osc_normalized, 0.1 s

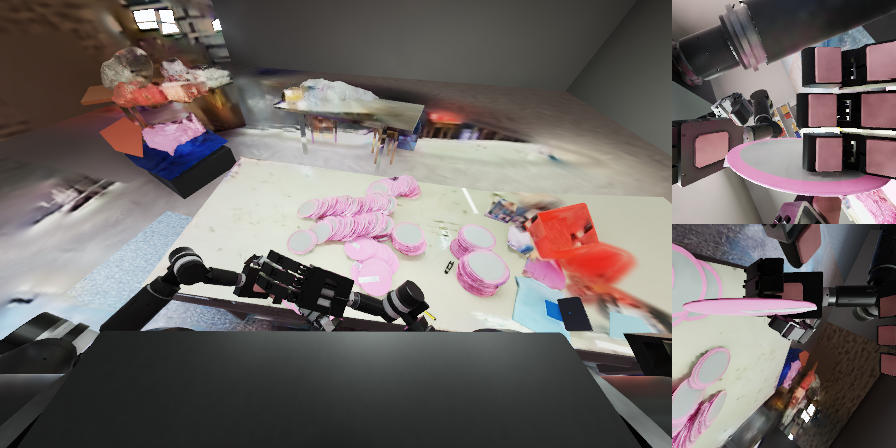R 329 132 351, -38 87 -30, 78 48 41, 101, tips -31 88 165, 25 193 213, 22 220 190, 22 240 160. L 403 168 251, 62 -78 3, 51 43 75, 3, tips -17 -100 155, -31 -101 123, -39 -119 99, -37 -136 73. Base. Camera 108 -2 932, 65 0 -76, 0 -100 0

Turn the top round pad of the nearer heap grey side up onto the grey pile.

[0.000, -0.001, -0.002, 0.000, 0.000, 0.000, -0.72, 0.000, 0.000, 0.000, 0.000, 0.000, 0.000, 0.000, 0.000, 0.000, 0.000, 0.000, 0.000, 0.054, -0.111, 0.051, -0.171, 0.168, 0.126, 0.96, 0.000, 0.000, 0.000, 0.000, 0.000, 0.000, 0.000, 0.000, 0.000, 0.000, 0.000, 0.000, 0.000, 0.000, 0.000]
